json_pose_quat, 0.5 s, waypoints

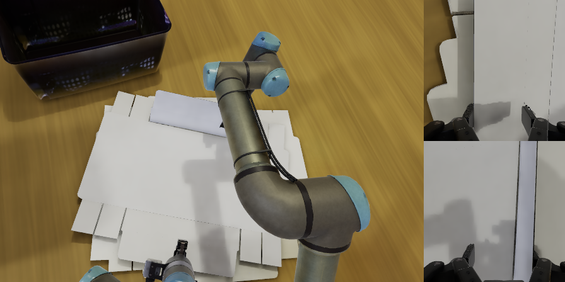R 697 -256 143, -27 26 -93, 94 -14 -31, 67. L 265 -90 56, 37 -9 -93, 90 -20 38, 63. Camera 136 -5 1114, 43 -18 -88, -8 -98 16
{"right": {"position": [0.697, -0.256, 0.143], "rotation": [0.191, -0.754, -0.628, 0.021], "gripper": 0.067}, "left": {"position": [0.265, -0.090, 0.056], "rotation": [0.151, 0.766, 0.613, 0.119], "gripper": 0.063}}

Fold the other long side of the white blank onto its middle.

{"right": {"rotation": [0.190, -0.753, -0.629, 0.022]}, "left": {"position": [0.287, -0.094, 0.094], "rotation": [0.168, 0.762, 0.610, 0.134], "gripper": 0.059}}
